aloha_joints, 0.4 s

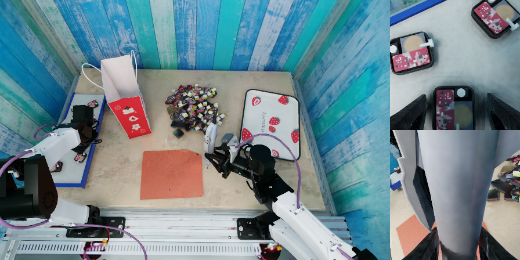R joints 25 49 19 11 -33 5, 228 -99 170, 49 82 -29, 78 -56 -27, 32. L joints 6 91 51 -30 -30 -53, 313 422 55, 23 52 -82, 90 -43 -2, 55. Camera -45 -38 839, 47 -1 -88, 1 -100 2
[0.102, 1.583, 0.886, -0.531, -0.519, -0.919, 0.61, 0.437, 0.861, 0.326, 0.192, -0.569, 0.090, 0.36]

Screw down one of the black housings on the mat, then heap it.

[0.101, 1.584, 0.847, -0.489, -0.520, -0.919, 0.59, 0.445, 0.831, 0.337, 0.284, -0.595, 0.109, 0.00]
